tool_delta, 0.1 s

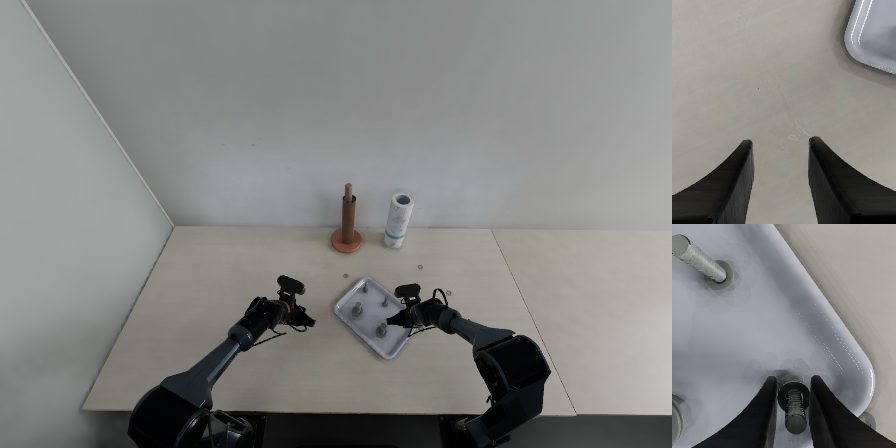R 236 911 377, -5 95 32, 99 0 17, 19. L -121 816 360, 18 89 41, 92 0 -40, 32. Camera 952, 0 75 66, 100 0 0

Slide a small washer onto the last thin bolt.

R501500497500500499514 L500500500500500500501
